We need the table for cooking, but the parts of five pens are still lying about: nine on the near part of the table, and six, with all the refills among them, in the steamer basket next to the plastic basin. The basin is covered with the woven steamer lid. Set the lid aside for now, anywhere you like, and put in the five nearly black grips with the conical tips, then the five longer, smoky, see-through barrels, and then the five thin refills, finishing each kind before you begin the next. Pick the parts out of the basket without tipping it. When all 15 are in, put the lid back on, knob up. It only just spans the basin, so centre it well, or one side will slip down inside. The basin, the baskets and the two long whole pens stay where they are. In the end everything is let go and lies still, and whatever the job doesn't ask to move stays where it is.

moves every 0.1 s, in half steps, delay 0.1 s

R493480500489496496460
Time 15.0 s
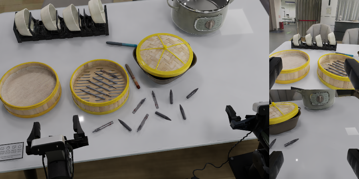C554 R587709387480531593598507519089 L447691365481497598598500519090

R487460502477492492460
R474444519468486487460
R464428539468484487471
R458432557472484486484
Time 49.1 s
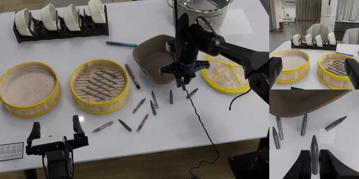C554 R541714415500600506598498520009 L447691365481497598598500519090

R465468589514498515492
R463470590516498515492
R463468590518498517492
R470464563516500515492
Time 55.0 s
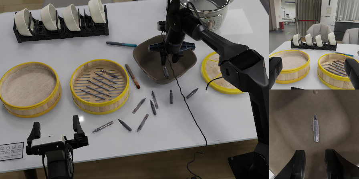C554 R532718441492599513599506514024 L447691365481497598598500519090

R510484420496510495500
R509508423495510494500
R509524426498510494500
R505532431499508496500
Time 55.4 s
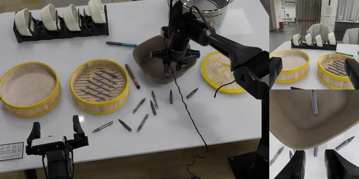C554 R534713426495599510600504509024 L447691365481497598598500519090

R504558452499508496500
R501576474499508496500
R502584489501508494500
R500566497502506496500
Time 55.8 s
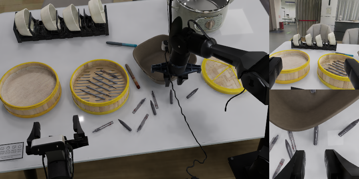C554 R534719416497599510600503504024 L447691365481497598598500519090

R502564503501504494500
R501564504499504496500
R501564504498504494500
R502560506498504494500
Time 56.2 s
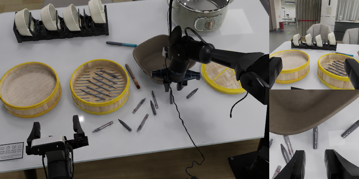C554 R535725416497599511600503500024 L447691365481497598598500519090

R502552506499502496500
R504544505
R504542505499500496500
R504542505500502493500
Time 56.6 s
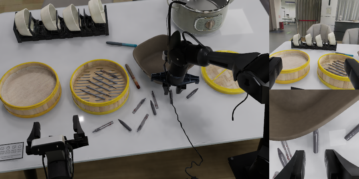C554 R534729416497599511600503499024 L447691365481497598598500519090

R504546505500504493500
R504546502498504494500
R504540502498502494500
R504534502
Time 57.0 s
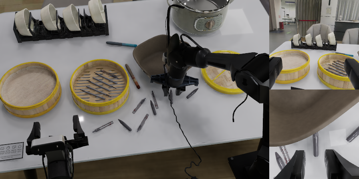C554 R534732416498599511600503496024 L447691365481497598598500519090

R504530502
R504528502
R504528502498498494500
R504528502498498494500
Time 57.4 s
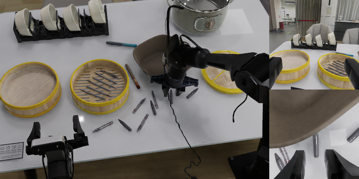C554 R534733416498599511600502495024 L447691365481497598598500519090

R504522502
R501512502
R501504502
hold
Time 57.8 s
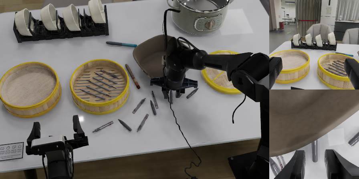C554 R535736416500599511600500496024 L447691365481497598598500519090

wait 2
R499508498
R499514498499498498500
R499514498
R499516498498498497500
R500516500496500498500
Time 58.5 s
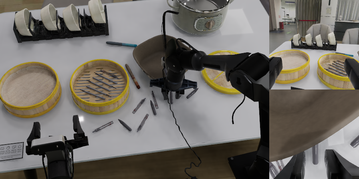C554 R535738416501599510600499497024 L447691365481497598598500519090

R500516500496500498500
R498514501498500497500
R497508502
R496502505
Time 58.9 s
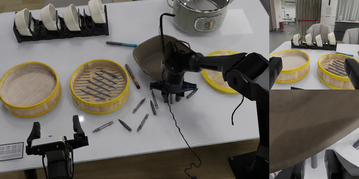C554 R535741416503600508600497497024 L447691365481497598598500519090

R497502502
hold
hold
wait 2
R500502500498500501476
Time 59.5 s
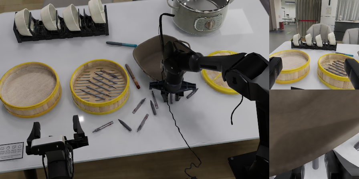C554 R535741416503600508600497497024 L447691365481497598598500519090

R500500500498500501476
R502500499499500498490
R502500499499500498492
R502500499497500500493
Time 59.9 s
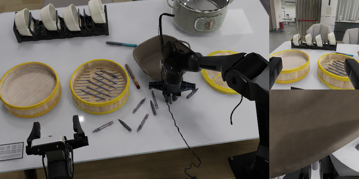C554 R534741416503600509600498497009 L447691365481497598598500519090

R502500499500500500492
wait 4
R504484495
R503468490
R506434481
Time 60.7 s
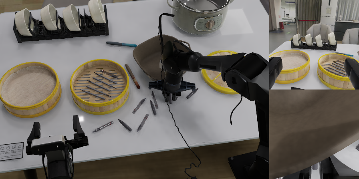C554 R534741416503600508600497497009 L447691365481497598598500519090

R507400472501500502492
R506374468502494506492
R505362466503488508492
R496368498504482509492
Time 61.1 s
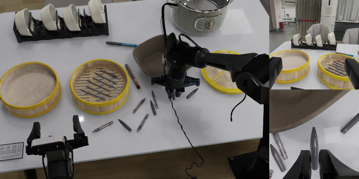C554 R536727412503600508600497498009 L447691365481497598598500519090

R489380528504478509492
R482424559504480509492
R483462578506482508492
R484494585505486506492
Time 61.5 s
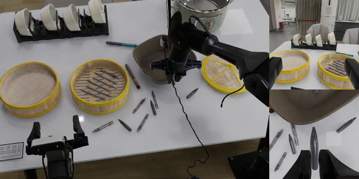C554 R533711417497599510599502510009 L447691365481497598598500519090

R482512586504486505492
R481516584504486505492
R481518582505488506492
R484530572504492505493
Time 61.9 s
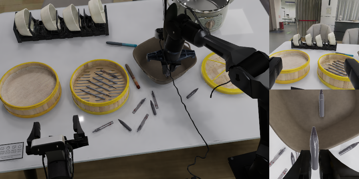C554 R530716430495599511598503518009 L447691365481497598598500519090

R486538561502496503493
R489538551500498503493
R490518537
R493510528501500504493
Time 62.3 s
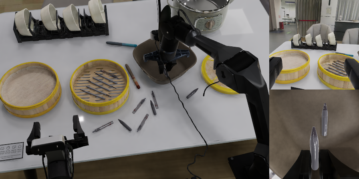C554 R529726438496600508598502520009 L447691365481497598598500519090

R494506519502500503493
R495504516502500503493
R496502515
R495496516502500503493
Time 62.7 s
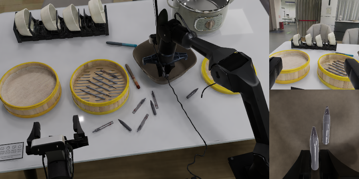C554 R528732440498600505598501521009 L447691365481497598598500519090

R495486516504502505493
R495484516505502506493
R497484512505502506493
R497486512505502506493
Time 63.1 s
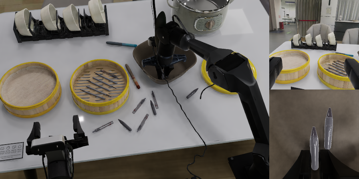C554 R528736440499600504598501521009 L447691365481497598598500519090

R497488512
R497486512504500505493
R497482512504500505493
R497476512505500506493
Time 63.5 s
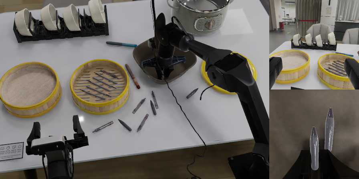C554 R528738440499600503598500521009 L447691365481497598598500519090

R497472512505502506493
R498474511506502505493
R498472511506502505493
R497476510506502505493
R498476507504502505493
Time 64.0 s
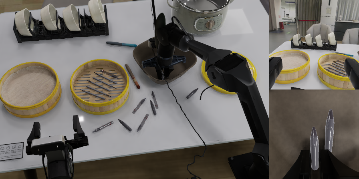C554 R528737441499600504598500521009 L447691365481497598598500519090

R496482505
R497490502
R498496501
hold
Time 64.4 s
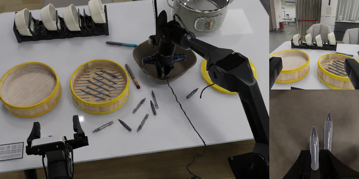C554 R528735442497600505598502520009 L447691365481497598598500519090

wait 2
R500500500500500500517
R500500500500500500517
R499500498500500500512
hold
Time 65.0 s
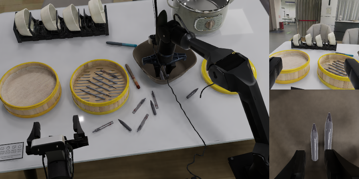C554 R528735442497600505598502520024 L447691365481497598598500519090

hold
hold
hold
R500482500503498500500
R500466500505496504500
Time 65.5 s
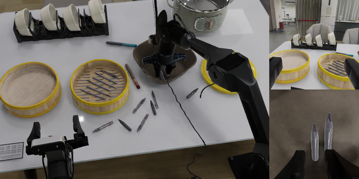C554 R528735442497600506598502520024 L447691365481497598598500519090

R496430495510490507500
R494406489514484509500
R482418466511482504500
R469440446507480502500
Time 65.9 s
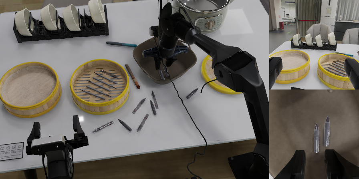C554 R527722442492599513597505524024 L447691365481497598598500519090

R462466433502482499500
R455490424498482497500
R454506422496482495500
R454514422495484494500
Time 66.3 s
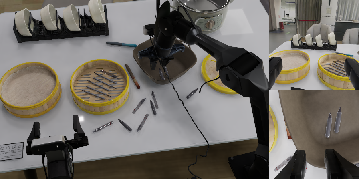C554 R521714432489598513594506533024 L447691365481497598598500519090

R454518422496484495500
R452518423496484495500
R453518425498482494500
R452516426499482496500
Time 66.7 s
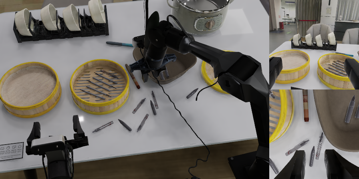C554 R513715419490599509591506541024 L447691365481497598598500519090

R453518425499482496500
R453518425499484496500
R453522428498484494500
R453526428498482494500
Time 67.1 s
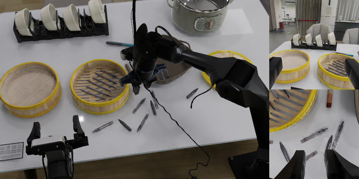C554 R506716407490599507587505549024 L447691365481497598598500519090

R455530426498482494500
R458548431497482490500
R461562439496484488500
R466568448496486488500
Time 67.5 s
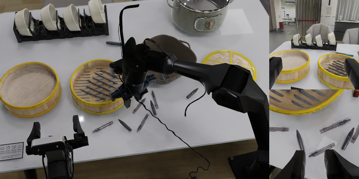C554 R499718395491599505582505557024 L447691365481497598598500519090

R476554465497490490500
R483552478498490491500
R488550487500490493500
R490552490500488493500
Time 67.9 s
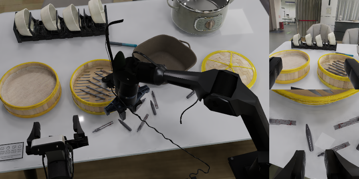C554 R495725389495600502579503561024 L447691365481497598598500519090

R491548492500488493500
R493544490500488493500
R495534494501490494500
R496530495501490494500
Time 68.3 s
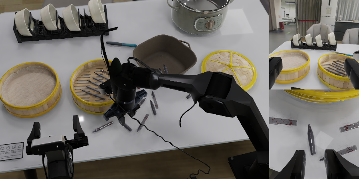C554 R495730388498600501577501564024 L447691365481497598598500519090

R498530497499490496500
R498534497499488496500
R498534497499488496500
R498532497499490496500
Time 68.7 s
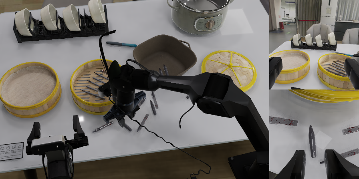C554 R494732388498600500575501566024 L447691365481497598598500519090

R499526496499492496500
R500522497499494496500
R499518496499496496500
R499518496
